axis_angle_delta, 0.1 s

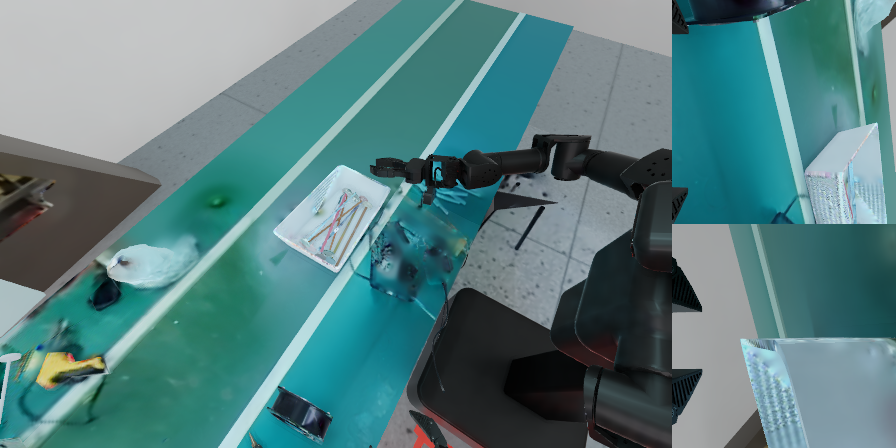R 671 -209 163, 95 12 -30, -4 97 26, 46. L 271 442 146, 77 -32 -56, -37 -93 1, 108. Camera 393 469 947, 29 -43 -86, -83 -55 0

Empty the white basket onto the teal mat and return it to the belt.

right position: 0.0 0.0 0.0; rotation: -0.79 0.56 -0.24 0.3; gripper: 4.6
